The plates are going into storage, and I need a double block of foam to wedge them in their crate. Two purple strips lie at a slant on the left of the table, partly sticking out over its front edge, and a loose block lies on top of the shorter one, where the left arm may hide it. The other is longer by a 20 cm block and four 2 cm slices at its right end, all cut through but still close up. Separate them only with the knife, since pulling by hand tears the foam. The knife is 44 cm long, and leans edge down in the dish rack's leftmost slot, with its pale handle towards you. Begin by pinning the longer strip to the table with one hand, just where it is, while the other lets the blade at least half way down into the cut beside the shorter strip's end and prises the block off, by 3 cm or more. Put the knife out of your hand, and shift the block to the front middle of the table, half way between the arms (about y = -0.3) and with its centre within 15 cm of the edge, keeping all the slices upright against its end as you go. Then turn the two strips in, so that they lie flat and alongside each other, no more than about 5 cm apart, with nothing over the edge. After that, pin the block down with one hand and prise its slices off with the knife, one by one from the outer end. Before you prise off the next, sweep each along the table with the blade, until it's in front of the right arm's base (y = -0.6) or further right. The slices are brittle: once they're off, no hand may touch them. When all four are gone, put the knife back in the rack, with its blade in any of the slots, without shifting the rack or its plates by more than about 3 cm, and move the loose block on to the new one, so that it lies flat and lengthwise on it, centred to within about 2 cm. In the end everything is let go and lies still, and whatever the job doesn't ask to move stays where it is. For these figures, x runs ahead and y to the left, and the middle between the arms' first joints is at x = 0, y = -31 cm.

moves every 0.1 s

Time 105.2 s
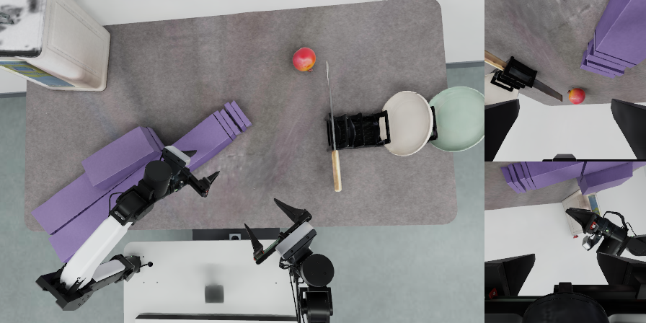C583 R496683236434526571425471441092 L458709269559569542428522565092

R508508504498503496500 L486502495497496502489
R517515508496505493500 L472505490495492503489
R522520510494506490500 L462506489494490504494
R513513505496503493500 L475504494496493503500
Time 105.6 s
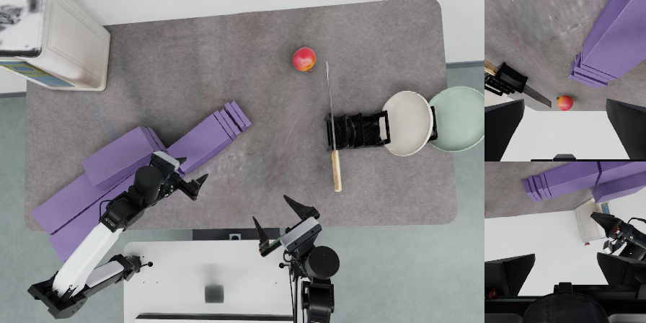C583 R502688239442535573419474448092 L449711265553573542422523558082

R512512504497502493492 L475504493495493504488
R517515508496504492492 L469506489494491504488
R521519510494506490495 L462506488493489505494
R514512506496504493500 L475504493496493503500
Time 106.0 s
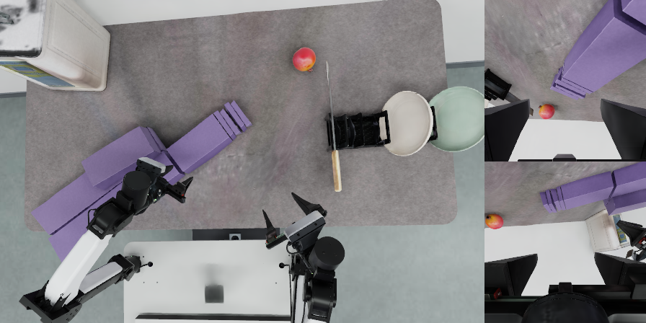C583 R508694241450545574414478455085 L438712261545579542415523548070

R515511506497504493495 L475505492496493503488
R518514509496505491500 L469506489494491504488
R522519511494506490500 L462506488493489505494
R515512507496504493500 L475504492496493504500
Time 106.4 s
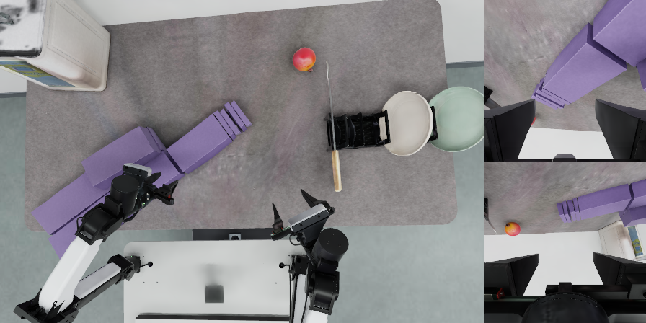C583 R514700244460554574409485461080 L427714257537583541410522537059

R515512506497504493500 L475505491496493504489
R519516508496505491500 L469505489494492504489
R523521510494506490500 L461506487493490505494
R516513507496504493500 L475504491495493503500
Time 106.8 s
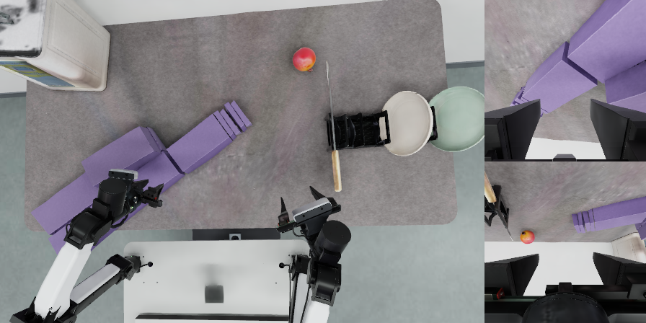C583 R520706247470561573406492468080 L416716253529587539406520526048

R516512508496504493491 L475505490495493503488
R519516509496505491491 L469506489495491504488
R523520511495506490500 L462506486493490505494
R516512508496504493500 L475504490495494504500
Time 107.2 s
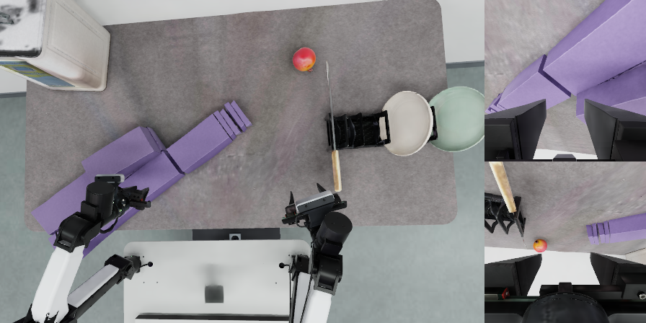C583 R527712250481568571403499474072 L405717249521591535403517514037

R516512508496504493500 L475505490495494504488
R520515509496506491500 L469505488495492504488
R523519511495507490500 L462506485494491505494
R516512507496504493500 L475504489495495504500
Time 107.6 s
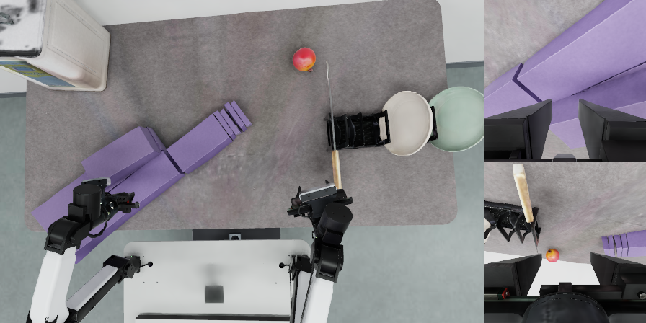C583 R534718253493574567402508481072 L394719245514594531401514502025

R516512507496504493492 L476504489495495504488
R519515509496505492492 L470505488494493504488
R523519511495506490495 L463506485493491505494
R516512508497504493500 L476504489495495504500
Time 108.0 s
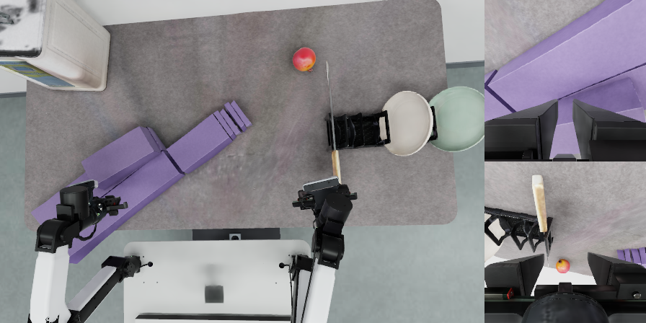C583 R540724255505578563402517487064 L384721241507596525401509491014

R516514509497504493495 L476506489495495504493
R520519512495505492500 L471510488495493504493
R523523513494506491500 L466512485494492505500
R522524515496505492500 L474520488495494504495
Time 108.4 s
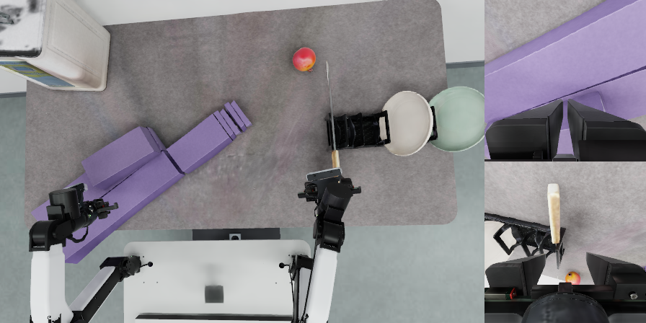C583 R547732259516581557404525491060 L373725237500598519402504481002

R520527518497504493500 L482529492496497503495
R517524517498503494500 L488528496498498502500
R514521517500502496500 L493526500
R511519516 L497525501
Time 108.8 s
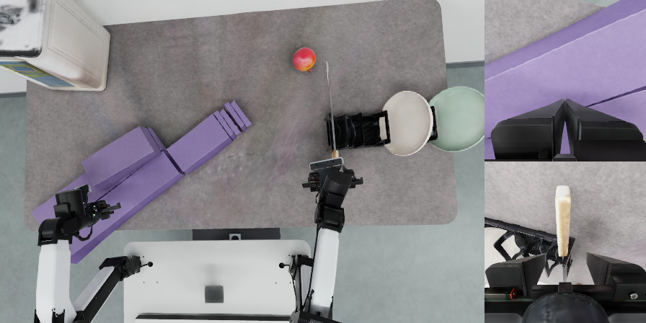C583 R553741265523581554405531494060 L370737235498599515403501477000

R509518514 L498522501
R507514512 L498517502
R505509509500500499500 L498510502
R502504505 L499509501
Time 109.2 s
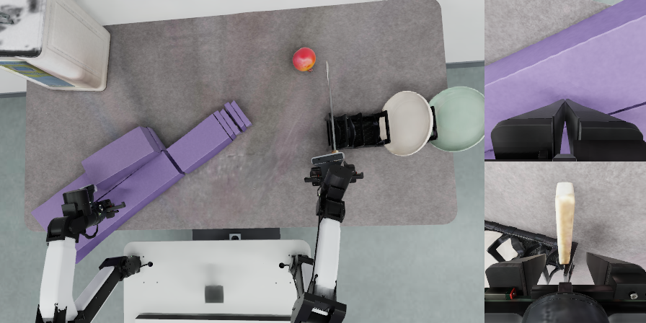C583 R555746268524581553405531494060 L369743235497599516403501477000

R501501502 L499509500
R501500502 L499509500
R501500502 L499507500
R501500502 L499505500
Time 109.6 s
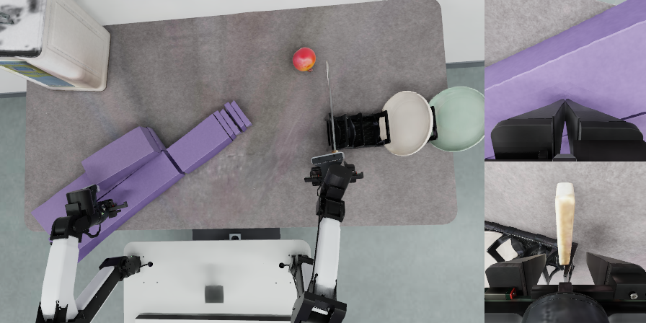C583 R555746268524581553405532494060 L369746235497599516403501477000

R501500502 L499506500
L499507500
L499506500
L499504500
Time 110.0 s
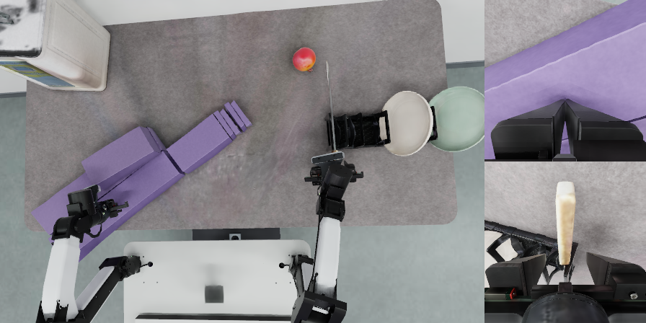C583 R555746269524581553405532494060 L369748235497599517403501477000

L499503500
L499503500
L499503500
L499503500
L499503500
L499503500
L499503500
L499503500
L499503500
L499503500
L499503500
L499503500
R504512508 L499503500
R507524516 L499503500
R506519513 L499503500
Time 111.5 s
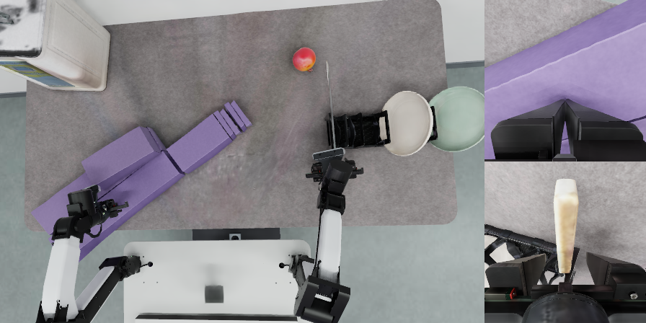C583 R556752272524582552405532494060 L369748235497598517403501477000

R504511510 L499503500
R503510510 L499503500
R501508506501500501460 L499503500
R500503502501500501460 L499503500
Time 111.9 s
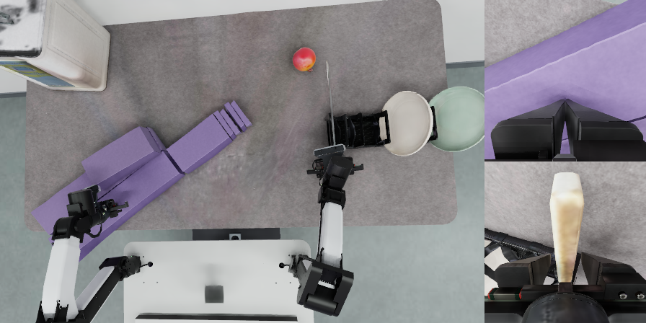C583 R558756275525581553405532494036 L369748235497598517403501477000

R499500501501500501460 L499503500
R498501500500500501474 L499503500
R498501500500500501482 L499503500
R498501500500499501482 L499503500
R498501500500499501482 L499503500
R498501500499500508490 L499503500
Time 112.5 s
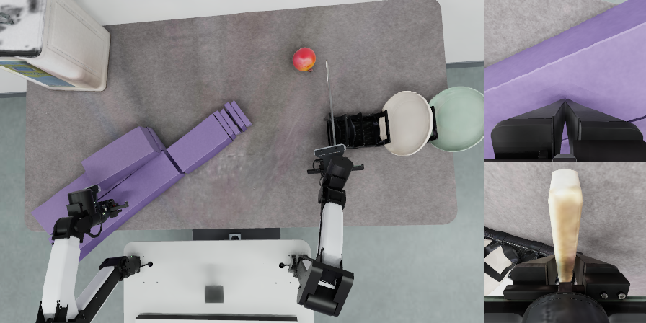C583 R558755275523582553405531495019 L369748235497598517403501477000

R498501500499500515490 L499503500
R498500500499499519490 L499503500
R498499499499499520490 L499503500
R498489499499500516490 L499503500
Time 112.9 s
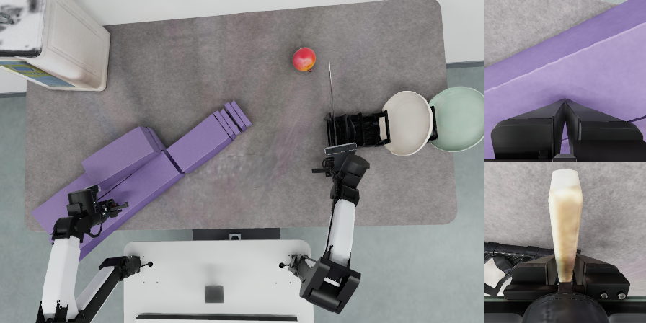C583 R558755275505586551401509494019 L369748235497598517403501477000

R498480499499500512490 L499503500
R498465501501500508490 L499503500
R498454503502499505490 L499503500
R498447503502499503490 L499503500
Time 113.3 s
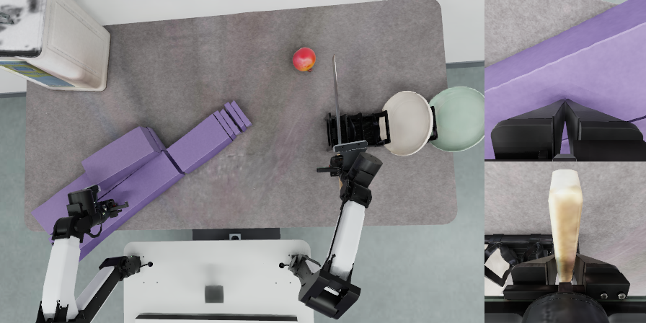C583 R558742275498586550400500495019 L369748235497598517403501477000

R498445501 L499503500
R498465500 L499503500
R498487499 L499503500
R498499499 L499503500
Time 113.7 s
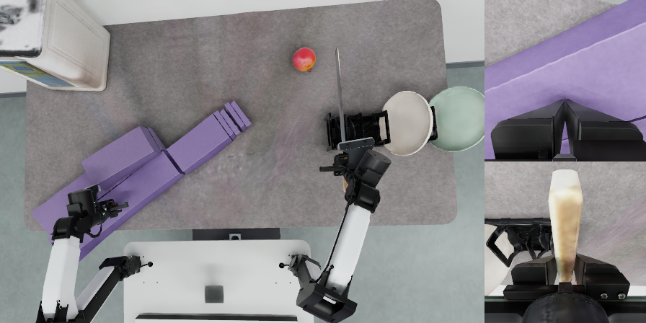C583 R558732275497586550400499495019 L369748235497598517403501477000

R499497502 L499503500
R499496503 L499503500
R499496502 L499503500
R499497502 L499503500
R500497502 L499503500
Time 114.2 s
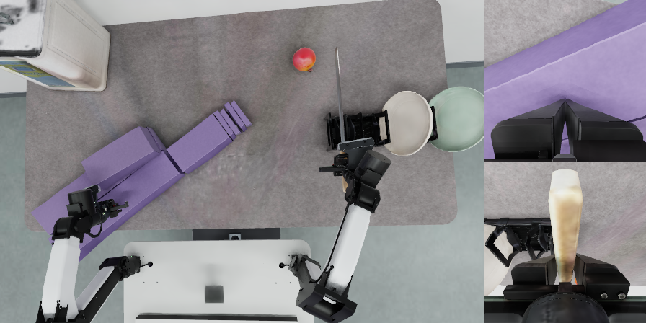C583 R558732275496586550400499495019 L369748235497598517403501477000

R500498502 L499503500
R500498501 L499503500
R501499501 L499503500
L499503500
L499503500
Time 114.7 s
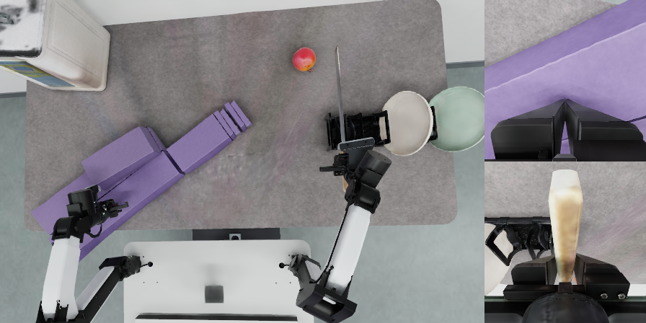C583 R558731275496586551400499495019 L369748235497598517403501477000

L499503500
L499503500
R485500497500498500490 L499503500
R470500494500495500490 L499503500
R461501492499494500490 L499503500
R475503493499496500490 L499503500
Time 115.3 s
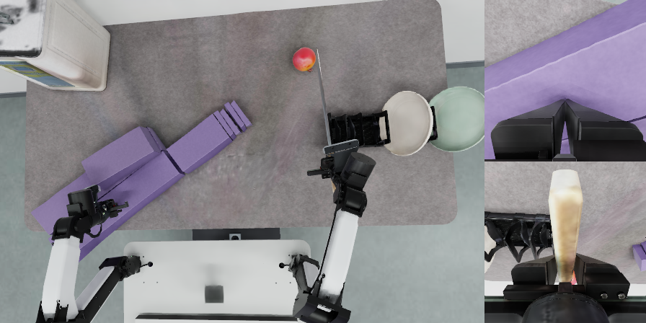C583 R547730274492585552401499487019 L369748235497598517403501477000

R477504492499498499490 L499503500
R471504491499497499490 L499503500
R463503491499495500490 L499503500
R476503493499497499490 L499503500
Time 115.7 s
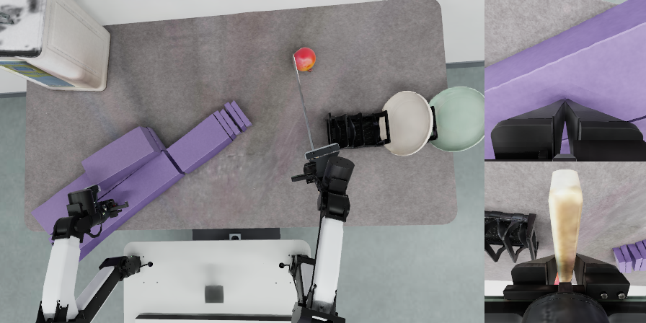C583 R535730271488585551402498480019 L369748235497598517403501477000

R478504493498498499490 L499503500
R473503492499497498490 L499503500
R465504490499495499490 L499503500
R477503492 L499503500
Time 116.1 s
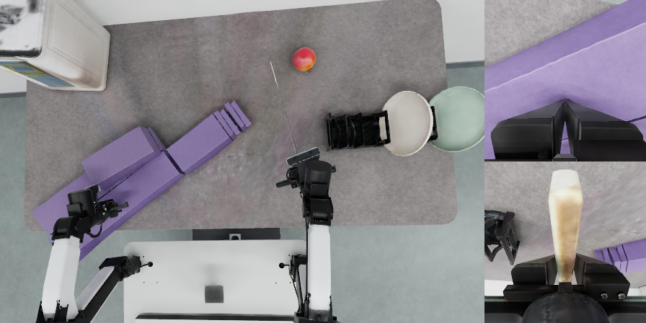C583 R523730268484585550404498473019 L369748235497598517403501477000

R479502494499499499490 L499503500
R474503493499498498490 L499503500
R466503491499496498490 L499503500
R478503493500498498490 L499503500
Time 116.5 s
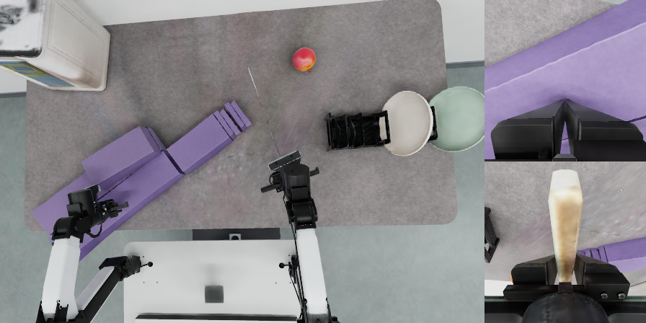C583 R511730265481585549406498467019 L369748235497598517403501477000

R480503494500498498490 L499503500
R474503494500498498490 L499503500
R466502492500496499490 L499503500
R479502495 L499503500
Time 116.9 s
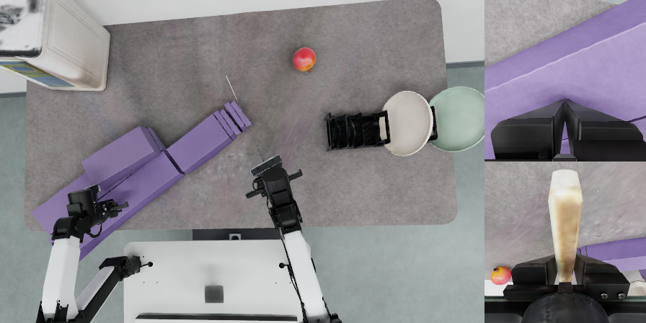C583 R499731262477585547408497461019 L369748235497598517403501477000

R480503495500499498490 L499503500
R474502495501498497490 L499503500
R466501494501496498490 L499503500
R479499498 L499503500
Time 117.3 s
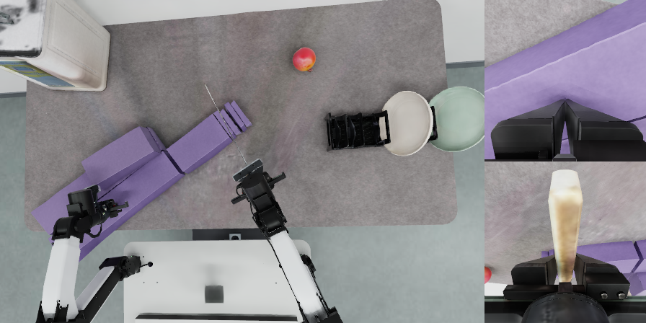C583 R487732259475586544411497455019 L369748235497598517403501477000

R480499499502499498490 L499503500
R475499497502498498490 L499503500
R466499495502496499490 L499503500
R478499498 L499503500
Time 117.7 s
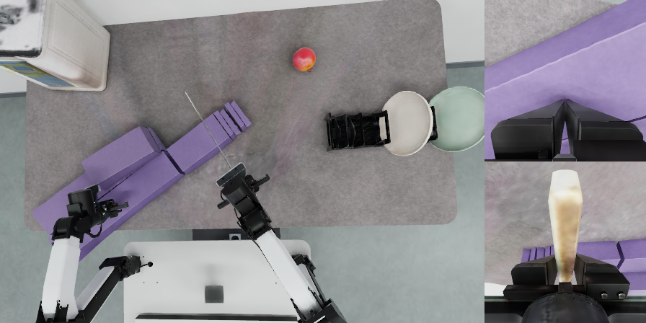C583 R476732256472586542414497449019 L369748235497598517403501477000

R479499499502499498490 L499503500
R475499498502498497490 L499503500
R467499496502496498490 L499503500
R479500498502498498490 L499503500
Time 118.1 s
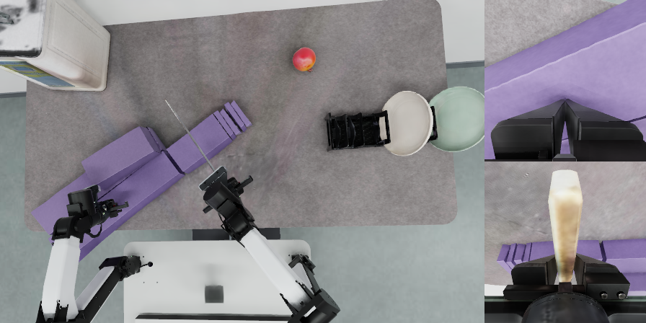C583 R464733253469586540418497443019 L369748235497598517403501477000

R480501498502499498490 L499503500
R475501497503499498490 L499503500
R468503494503497498490 L499503500
R472506493503499499490 L499503500
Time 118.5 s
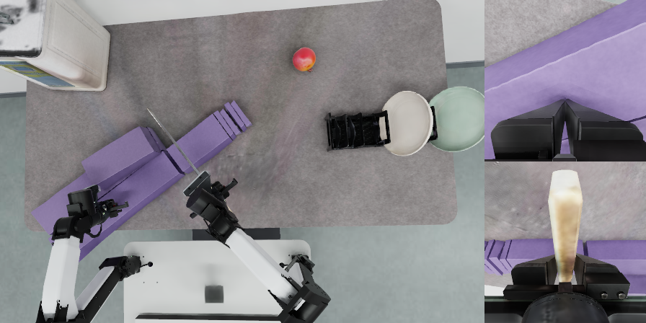C583 R453734249467587538421497438019 L369748235497598517403501477000

R479508495503501499490 L499503500
R484508496503502498490 L499503500
R490505499503502498490 L499503500
R493504500503503499490 L499503500
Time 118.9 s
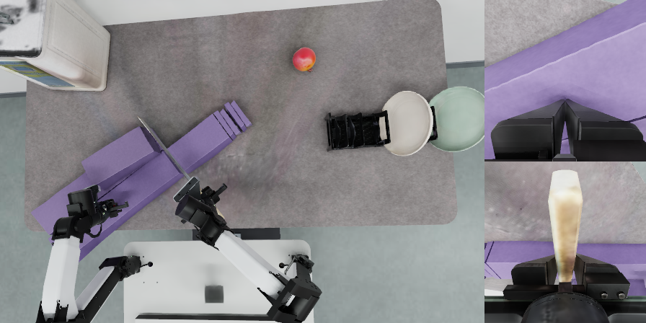C583 R446737246467587537422497437019 L369748235497598517403501477000

R495505501503503499490 L499503500
R496505501504503498490 L499503500
R498505501503503498490 L499503500
R499505501503503498490 L499503500
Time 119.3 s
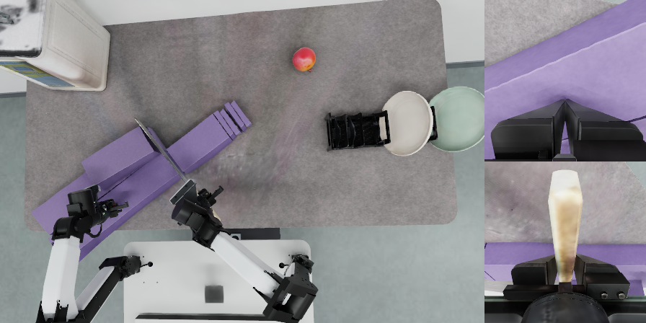C583 R442739244466586537422496438019 L369748235497598517403501477000

R499505502503503498490 L499503500
R499505501503502497490 L499503500
R500505501503502497490 L499503500
R501503502503502498490 L499503500
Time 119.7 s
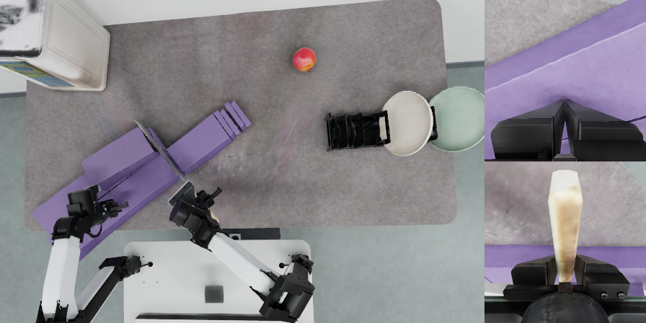C583 R441741243467587538422497438019 L369748235497598517403501477000

R502501503503502498490 L499503500
R503501504503502498490 L499503500
R504501504503502498490 L499503500
R504500504503502498490 L499503500
R504500504503502498490 L499503500
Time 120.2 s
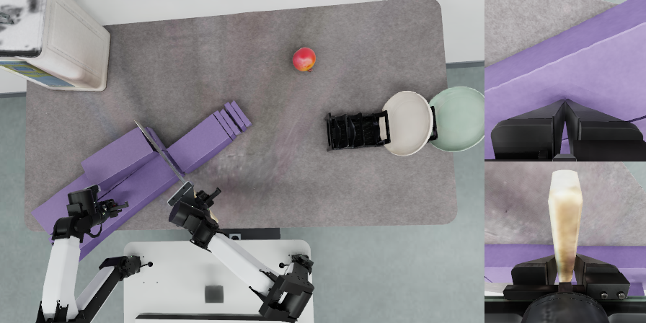C583 R441741243467586539421498438019 L369748235497598517403501477000

R504501503502502498490 L499503500
R503501502 L499503500
R502501501 L499503500
L499503500
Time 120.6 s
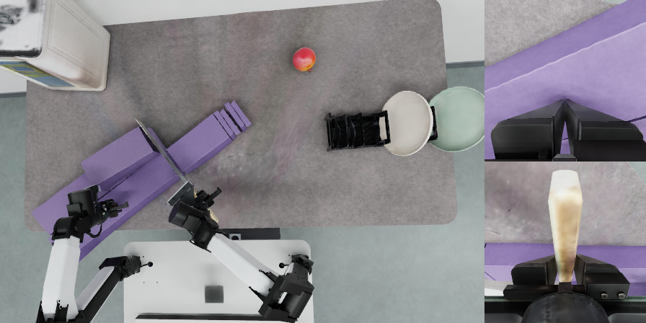C583 R441741244469586540421500439019 L369748235497598517403501477000

L499503500
L499503500
L499503500
L499503500
R499504499500501500490 L499503500
R497508497501502500490 L499503500
R497514498 L499503500
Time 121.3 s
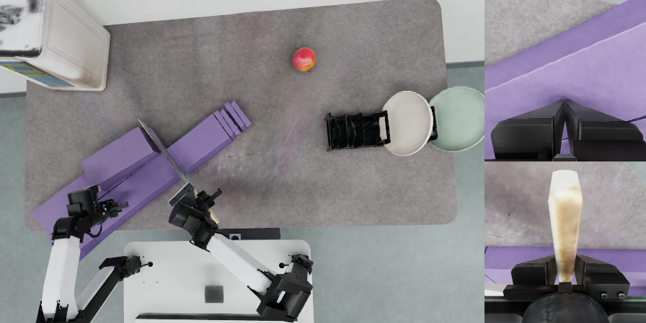C583 R441743243470586541420501440019 L369748235497598517403501477000

R497516500 L499503500
R498519502 L499503500
R498521502 L499503500
R498523503 L499503500
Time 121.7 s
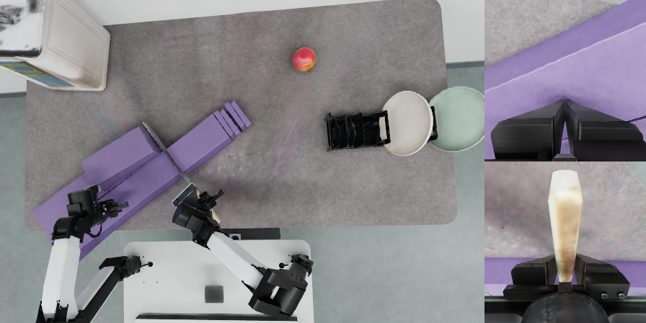C583 R441752243471587541420501440019 L369748235497598517403501477000

R498524503 L499503500
R505514508 L499503500
R511504512 L499503500
R514498515 L499503500
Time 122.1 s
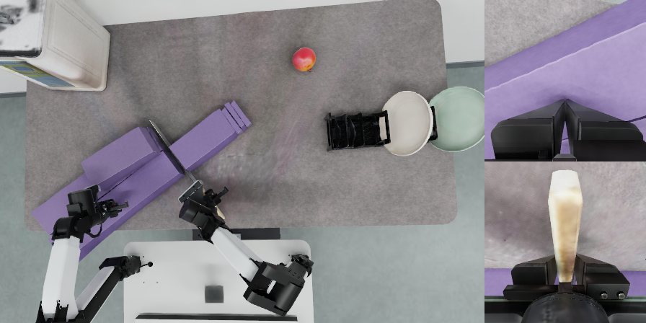C583 R445758246471586542419501442019 L369748235497598517403501477000

R514497513 L499503500
R514498512 L499503500
R514499512 L499503500
R515499512 L499503500
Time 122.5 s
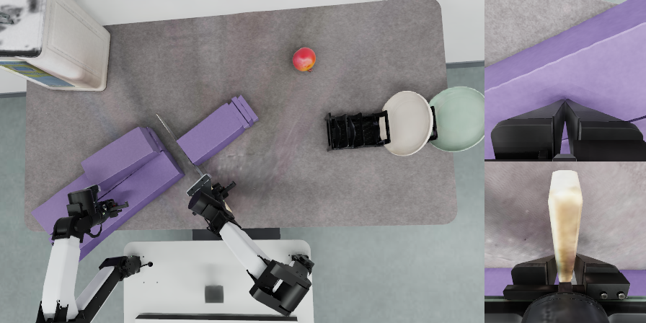C583 R451757250471586542419501442019 L369748235497598517403501477000

R515499512 L499503500
R505476505 L499503500
R495454499 L499503500
R493440498 L499503500
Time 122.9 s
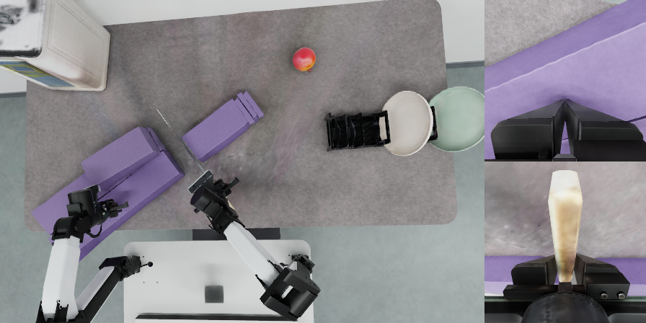C583 R453746253470585542419501441019 L369748235497598517403501477000

R499440499 L499503500
R518460501498502499490 L499503500
R530476503499504498490 L499503500
R533485504499504497490 L499503500
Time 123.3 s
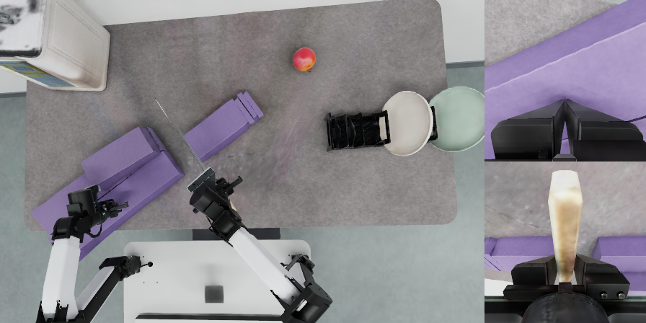C583 R460731254473586544417501445019 L369748235497598517403501477000

R532491505500504497490 L499503500
R535497506500504497490 L499503500
R537500506500505497490 L499503500
R524499504500503498490 L499503500
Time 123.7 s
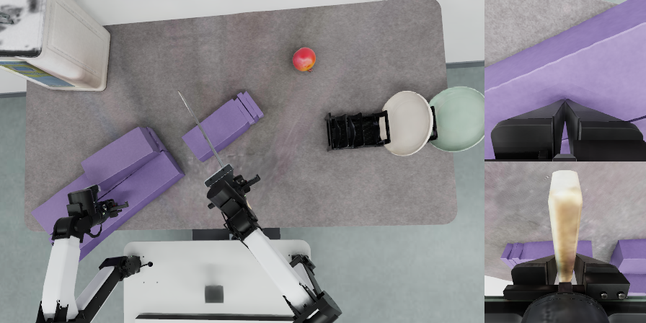C583 R473730257479587546413505451019 L369748235497598517403501477000

R523499504501502499490 L499503500
R529499505501503499490 L499503500
R536499507501505499490 L499503500
R522498505 L499503500
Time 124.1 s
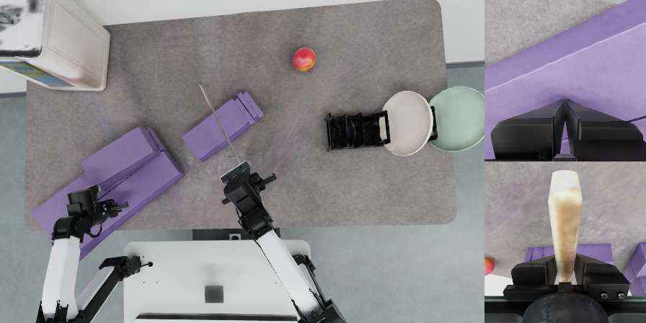C583 R485730259485586548410508458019 L369748235497598517403501477000

R521499504501502499490 L499503500
R527499505501502499490 L499503500
R535499507501504498490 L499503500
R521498505 L499503500
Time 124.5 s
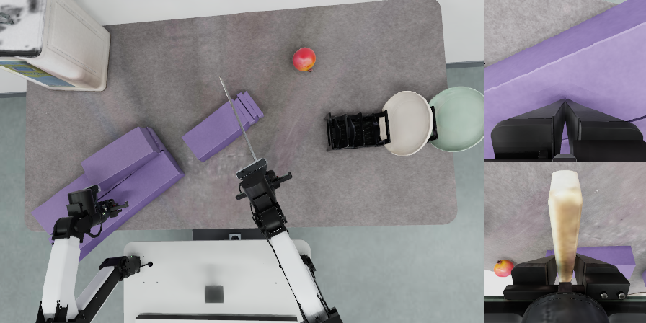C583 R497730262491586550408511464019 L369748235497598517403501477000

R520499504500501500490 L499503500
R527500505500503499490 L499503500
R536499506501505498490 L499503500
R522499504 L499503500
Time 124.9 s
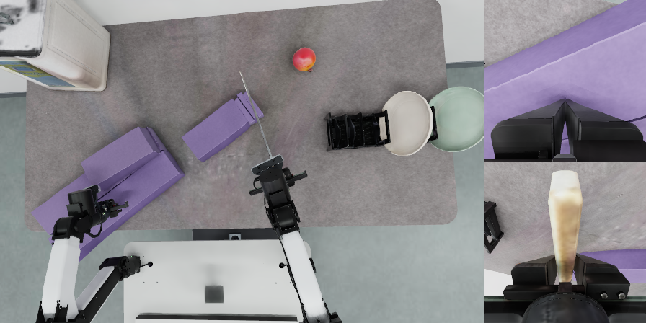C583 R508730264497586551406514470019 L369748235497598517403501477000

R521499505501501500490 L499503500
R526499506502502500490 L499503500
R534498508502504499490 L499503500
R520497506 L499503500
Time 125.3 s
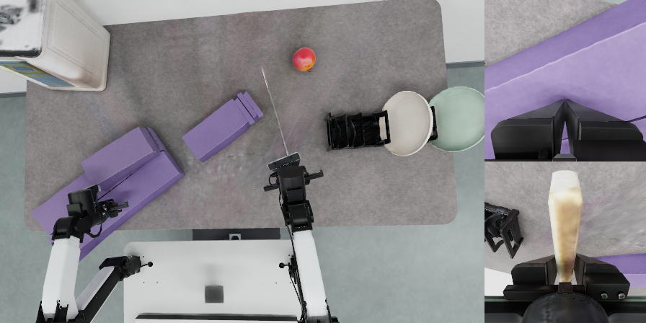C583 R520730265502586551404517476019 L369748235497598517403501477000

R520497507502501500490 L499503500
R525497509502502500490 L499503500
R534497510503504499490 L499503500
R521496508503502499490 L499503500
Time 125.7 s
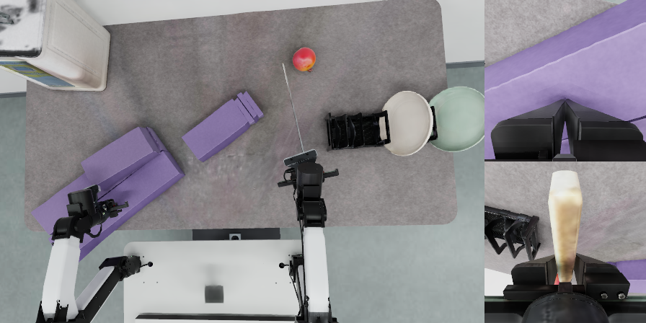C583 R531731267508586551404520482019 L369748235497598517403501477000

R520494509503501500490 L499503500
R526495511503502500490 L499503500
R534495512504504499490 L499503500
R521494510504502499490 L499503500
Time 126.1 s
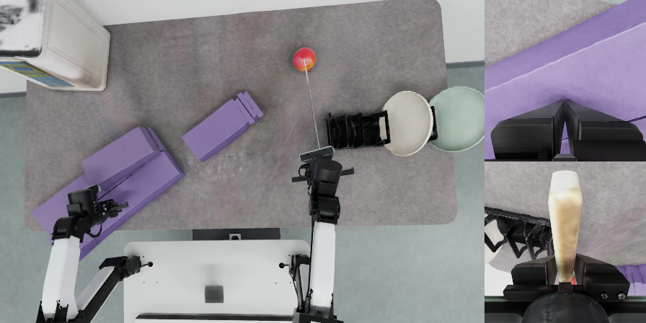C583 R543731269513585551403522488019 L369748235497598517403501477000

R520494510503501500490 L499503500
R524494511503502500490 L499503500
R527495510504503499490 L499503500
R521494509504501499490 L499503500
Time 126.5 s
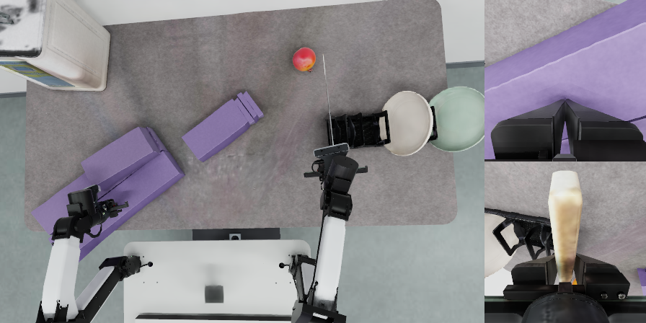C583 R553732271518585550403524493019 L369748235497598517403501477000

R511494508503500500490 L499503500
R506499508503499501490 L499503500
R503503507503499501490 L499503500
R504505506503499501490 L499503500
